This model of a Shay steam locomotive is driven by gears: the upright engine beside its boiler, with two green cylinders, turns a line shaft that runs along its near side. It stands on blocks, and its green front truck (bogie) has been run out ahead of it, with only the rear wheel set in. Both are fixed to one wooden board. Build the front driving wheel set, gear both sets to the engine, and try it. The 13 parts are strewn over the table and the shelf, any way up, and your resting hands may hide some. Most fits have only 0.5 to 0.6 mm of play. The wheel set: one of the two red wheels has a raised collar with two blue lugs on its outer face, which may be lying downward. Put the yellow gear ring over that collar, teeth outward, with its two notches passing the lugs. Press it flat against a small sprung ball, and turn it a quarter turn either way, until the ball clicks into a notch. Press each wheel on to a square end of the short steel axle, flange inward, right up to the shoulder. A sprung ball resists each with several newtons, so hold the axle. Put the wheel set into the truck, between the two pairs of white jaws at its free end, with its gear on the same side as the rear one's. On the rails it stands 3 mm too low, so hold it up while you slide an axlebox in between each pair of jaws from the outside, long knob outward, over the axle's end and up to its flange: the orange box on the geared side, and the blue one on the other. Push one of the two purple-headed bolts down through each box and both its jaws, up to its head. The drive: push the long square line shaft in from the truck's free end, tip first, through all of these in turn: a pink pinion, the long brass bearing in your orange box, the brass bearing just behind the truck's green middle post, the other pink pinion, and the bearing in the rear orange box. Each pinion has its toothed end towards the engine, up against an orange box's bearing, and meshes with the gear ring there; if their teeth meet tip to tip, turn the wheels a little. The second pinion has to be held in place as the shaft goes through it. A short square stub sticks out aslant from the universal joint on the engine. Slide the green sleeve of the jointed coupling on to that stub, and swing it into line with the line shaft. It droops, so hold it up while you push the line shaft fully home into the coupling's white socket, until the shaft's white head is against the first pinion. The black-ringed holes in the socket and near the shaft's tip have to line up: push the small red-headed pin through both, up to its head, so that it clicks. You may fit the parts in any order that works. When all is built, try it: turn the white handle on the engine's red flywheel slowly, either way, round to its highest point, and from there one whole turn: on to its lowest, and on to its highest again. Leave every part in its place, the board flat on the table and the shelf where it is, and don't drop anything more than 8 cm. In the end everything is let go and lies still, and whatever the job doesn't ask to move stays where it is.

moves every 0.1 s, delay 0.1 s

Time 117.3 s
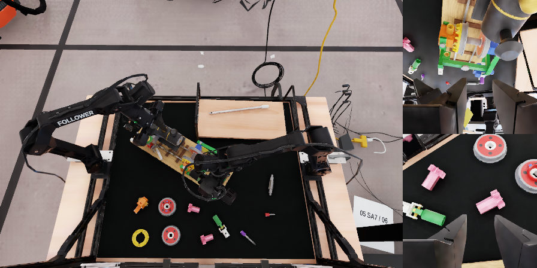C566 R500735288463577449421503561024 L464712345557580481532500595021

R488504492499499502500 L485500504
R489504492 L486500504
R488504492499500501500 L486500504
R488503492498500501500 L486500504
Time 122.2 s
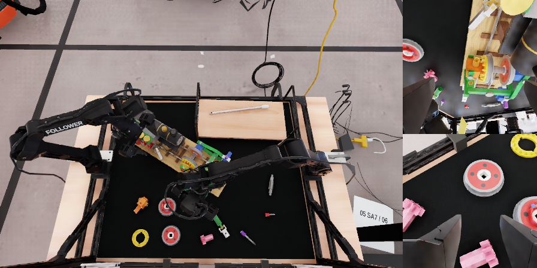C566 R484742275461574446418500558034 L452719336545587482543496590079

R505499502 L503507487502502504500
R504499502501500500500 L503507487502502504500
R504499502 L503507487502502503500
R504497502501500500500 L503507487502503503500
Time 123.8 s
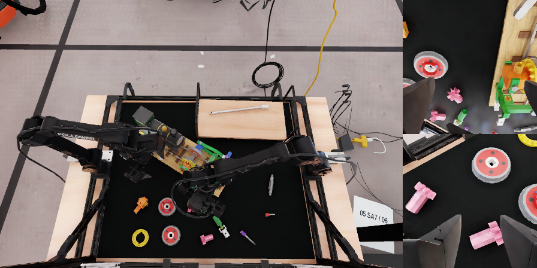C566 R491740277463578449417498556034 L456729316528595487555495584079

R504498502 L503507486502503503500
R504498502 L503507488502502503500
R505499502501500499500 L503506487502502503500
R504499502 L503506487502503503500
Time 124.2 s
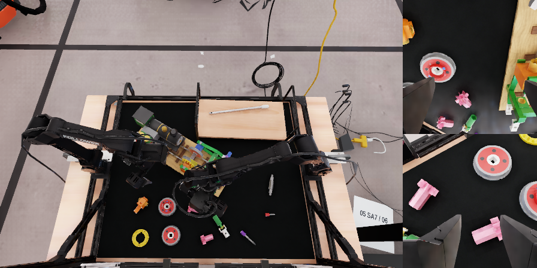C566 R492740278464578449417498556034 L457731311523597489558495581079

R503498502501499500500 L503507487502503503500
R503499502 L503505490502502503500
R506499502502499500500 L502505490502502503500
R508499503 L503505489502502503500
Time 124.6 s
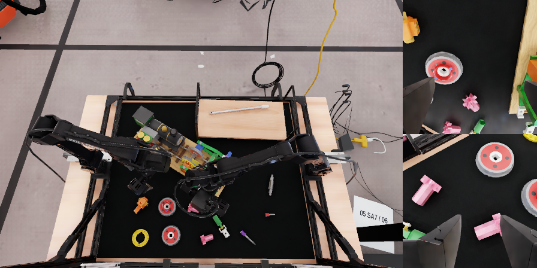C566 R494740279465579450417498556034 L458734306518598491561496579079

R508498504502500499500 L503507487502502503500
R508498503502499499500 L503507487502502503500
R508498503502499499500 L503507488502502504500
R509499503502499499500 L503506487501503504500
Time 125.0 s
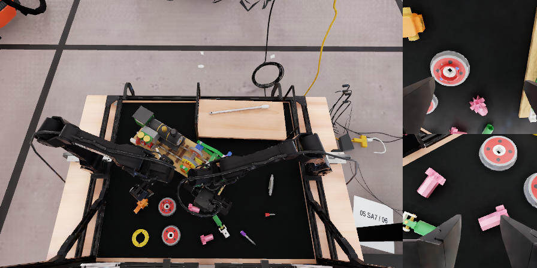C566 R497739280466581452416497555034 L459736302515599493564496577079

R509499504 L502506486502503504500
R507498502502499500500 L502505490502502502500
R509499504503499499500 L502505490501502502500
R512499505503499499500 L503506489501502503500
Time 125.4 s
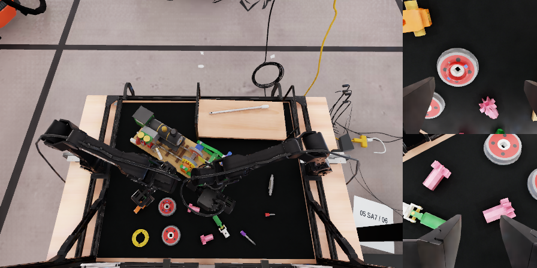C566 R501739281467583454416497554034 L460739297510599495566497575079

R515499505503499499500 L503507487502503503500
R515498505503499499500 L503507489502503503500
R514498506504498498500 L503507489502502503500
R514498505503498498500 L503507489502502503500
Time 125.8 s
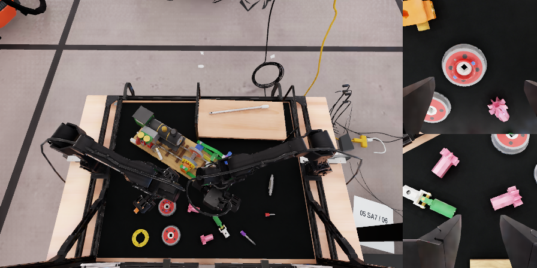C566 R506738283469585457415496552034 L461741293506600497569498572079

R514499505503499499500 L503507487502502503500
R512499504503499499500 L502506490501502502500
R512499504503499499500 L502506494501501501500
R513499504503498499500 L501507496501501501500
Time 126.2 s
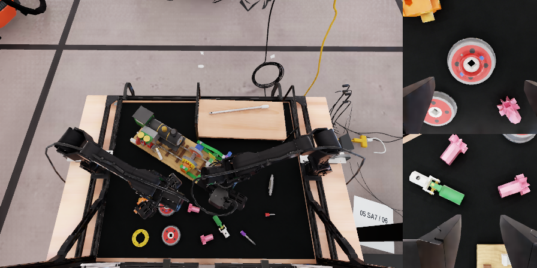C566 R512738285472587460414496550034 L462744288502600499571499570079

R514500506503498499500 L500508496
R514500505503498499500 L501508496501501501500
R515500505504498499500 L501508496
R515500505504499498500 L501508496501501502500
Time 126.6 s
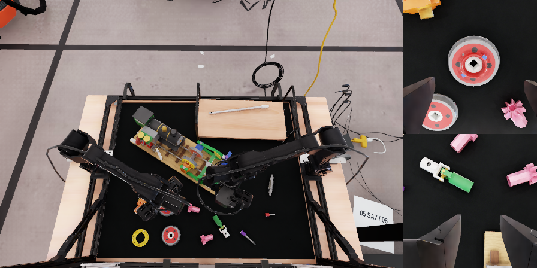C566 R517738287475589463412495548034 L462747287501600500572499569079

R515500505504498498500 L501508496
R514500505503498499500 L501508496
R514500505503498499500 L500505498
R513500505503499499500
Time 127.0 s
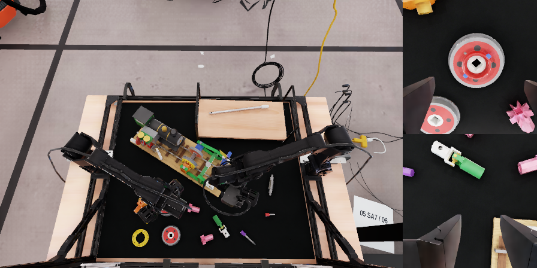C566 R523738289477592467411495546034 L463750285500600501573500569079

R514501505503499498500
R515501505504498498500
R514500505504498499500
R515501505503498499500
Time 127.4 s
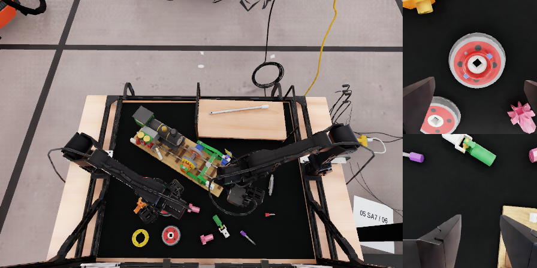C566 R529738291480594471410495543034 L462750285500600501572500569079

R514501505503498498500
R514501505503498498500
R514501505503498499500
R514502505503498499500
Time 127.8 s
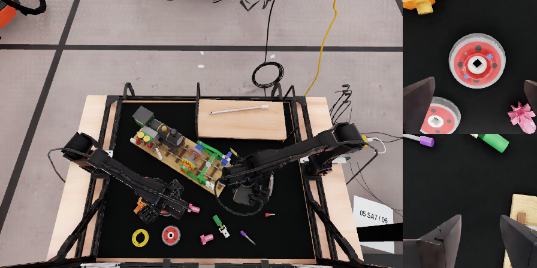C566 R534738293483595474409495541034 L462750285500600501572500569079

R515502504503497498500
R515501505503498498500
R515502505504498498500
R514502505504498499500
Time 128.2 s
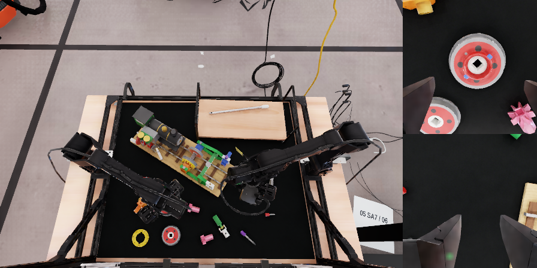C566 R540739295486597478408495538034 L462750285500600501572500569079

R514502505503497499500
R514501505503498498500
R514502505503498498500
R514502505503498498500
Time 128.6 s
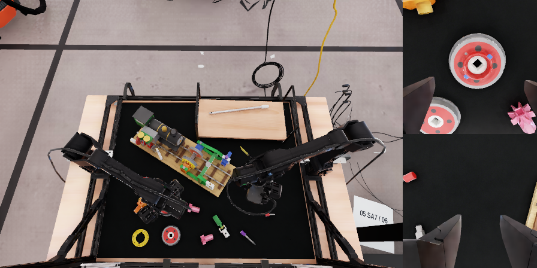C566 R545740296489598481406496535034 L462750285500600501572500569079

R514502505503497499500
R514502505503497499500
R514503505503497498500
R515502506503498498500
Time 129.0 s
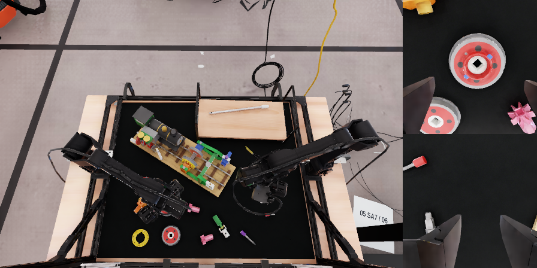C566 R552741299492599486405496531034 L462750285500600501572500569079

R515502506503498498500
R514502506503498498500
R513503505503498499500
R514503505503497499500
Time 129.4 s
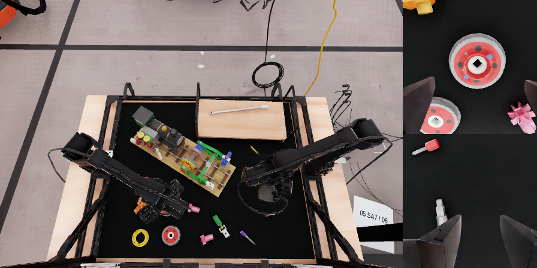C566 R557742301494599489404498528034 L462750285500600501572500569079

R514503506503497498500
R514503506503498498500
R513503506503498499500
R512502505502498499500
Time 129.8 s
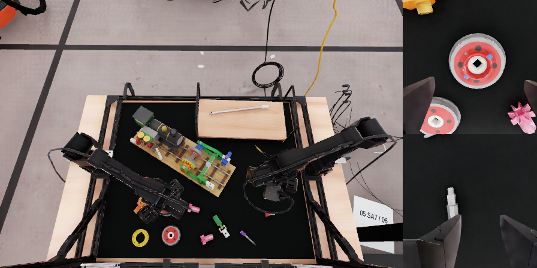C566 R563743303497600493403499525034 L462750285500600501572500569079

R511502505502498498500
R510502504502498499500
R509502504502499499500
R506502503
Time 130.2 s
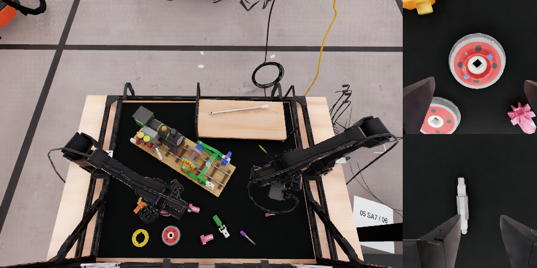C566 R567744305499600496403500523034 L462750285500600501572500569079

R505503502501499499500
R504504502
R504505502501499500500
R503505501
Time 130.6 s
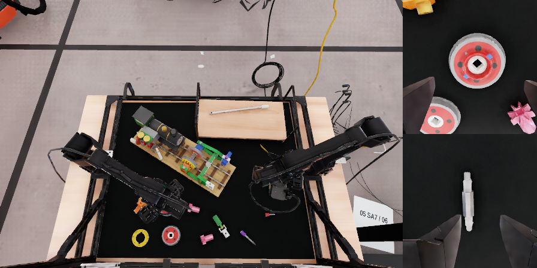C566 R569745305500600497403501522034 L462750285500600501572500569079

R503504501501499500500
R503503501
R503503502
R503504502501499499500
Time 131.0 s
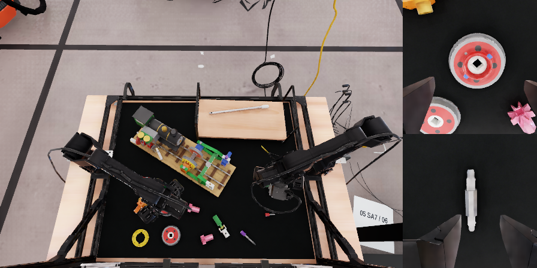C566 R570747306500600498402501521034 L462750285500600501572500569079

R503504501
R503504501
R503504501
R502503501
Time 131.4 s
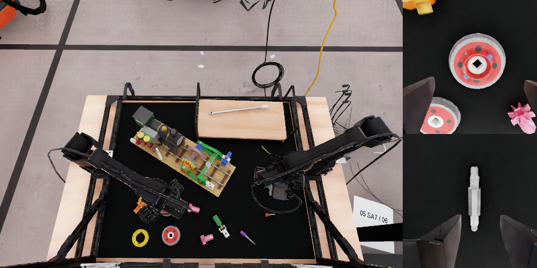C566 R571748306501600499402501520034 L462750285500600501572500569079

R503503502501499500500
R502503501
R502503501
hold
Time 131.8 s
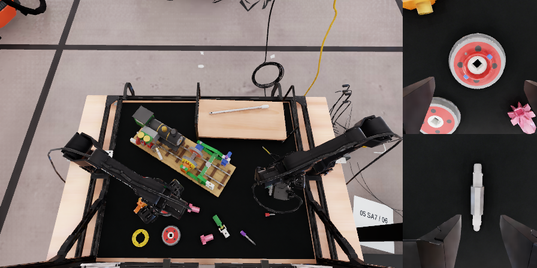C566 R572750307501600499402501520034 L462750285500600501572500569079

hold
hold
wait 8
R500506500 L500503500500504500500
R499511499500501500500 L499507500501508501500
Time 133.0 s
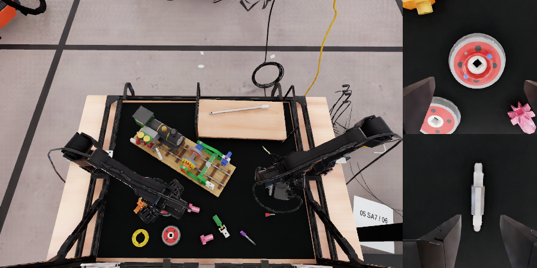C566 R572750307501600499402501519034 L462750285500600501573500568079

R500515499 L499509500501510501500
R500511500 L500507500500508500500
R501512500500501500500 L499507500500507500500
R500513500 L500507500501508500500
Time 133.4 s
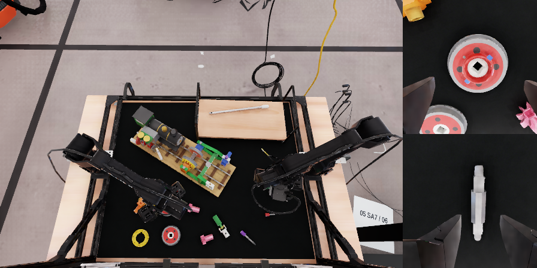C566 R572755307501600499402501520034 L462753285500600501581500559079

R500515500 L500509501501510500500
R500511500 L499507500500508500500
R500510500 L499510500500505500500
R500510500 L500513500500504500500
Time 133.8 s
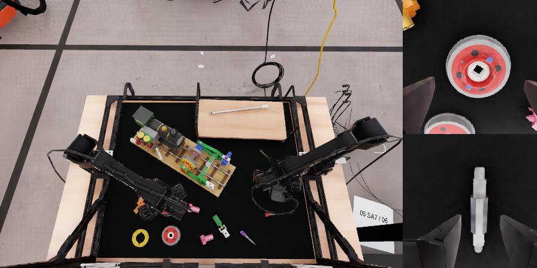C566 R572760307500600499402501520034 L462755285500600501586500551079

R500510500 L500515500501505500500
R500505500 L500514500500503500500
L500513500
L500510500
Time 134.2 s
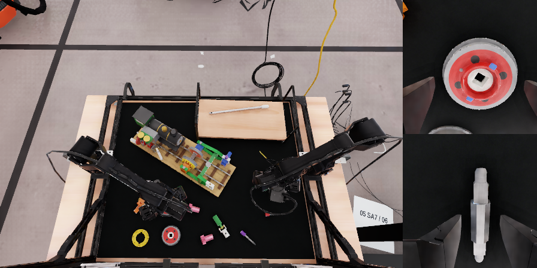C566 R572762307500600499402501520034 L462761285500600501588500547079

L499505500
hold
R500500500500501500473 L499500500501500500477
R499500500500501500473 L500500500501500500477
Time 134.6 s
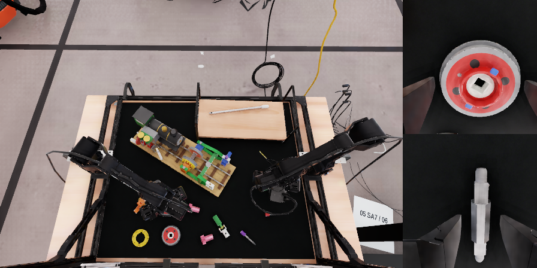C566 R572762307501600499402501521029 L462762285500600501588499547075

R500500500500500500484 L500500500500500500485
R500500500500500500492 L500500500500500500489
R500500500500500500492 L500500500500500500489
R500500500500500500492 L499501501500500501489
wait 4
R500494500 L500494499
R500488500 L500488500
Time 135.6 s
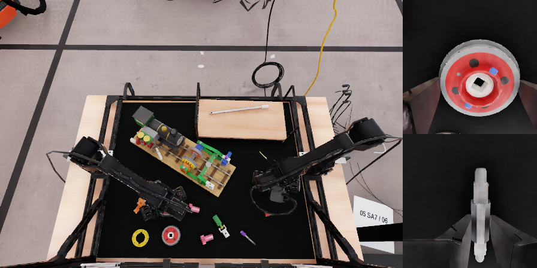C566 R572762307500600499402501521016 L462762285500600501588500547067

R499485500 L500484500
R499490500 L500489500
R499489500 L500489500
R500487500 L500487500
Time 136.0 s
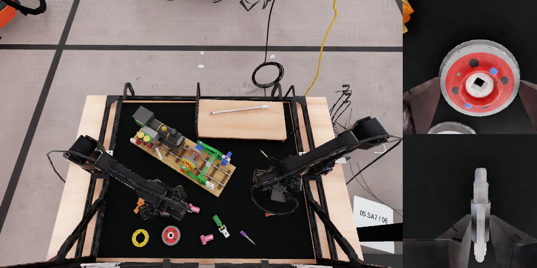C566 R572757307500600499402500521016 L462757285500600501588500547067

R499484500 L501485500
R500489500 L500489500
R499495499 L500495500
hold
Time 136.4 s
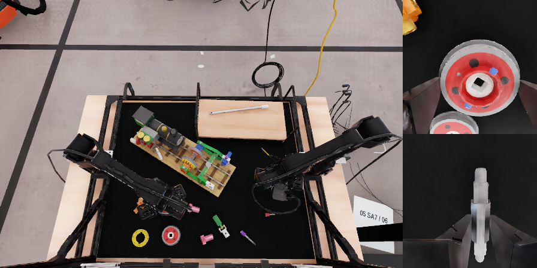C566 R572753307501600500402501521016 L462753285499600501588500547067

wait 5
R498497499498503499490 L506497500501501496490
R496495498496506498490 L511493500502502493490
R495493498495508497490 L514492501503503492490
R496493498495507497490 L514492500503503492490
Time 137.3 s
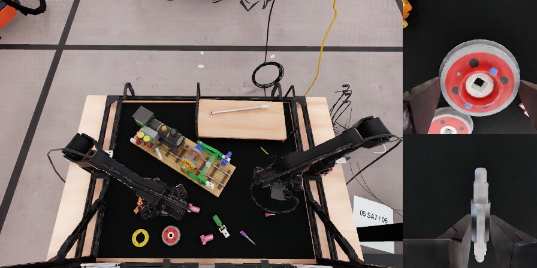C566 R570751306502600495404504527016 L465751285506600503589493545067

R498495498496505497490 L509495500502502495490
R497495498496505498490 L509494500502502494490
R496494498496506498490 L511493500503503493490
R495493497495507497490 L514492501503503492490
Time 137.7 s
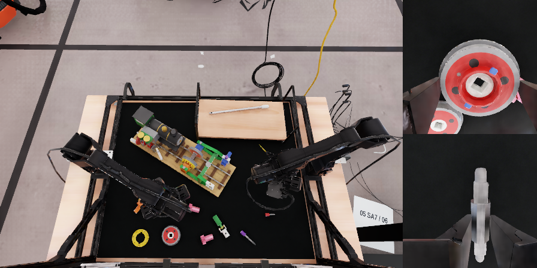C566 R569749305505599489406509534016 L470749286516599506590483541067

R496493497494507497490 L514492501503503492490
R497494498496505498490 L510494501502502494490
R497494498496505498490 L510494500502502494490
R496494498496506497490 L512493500502503493490
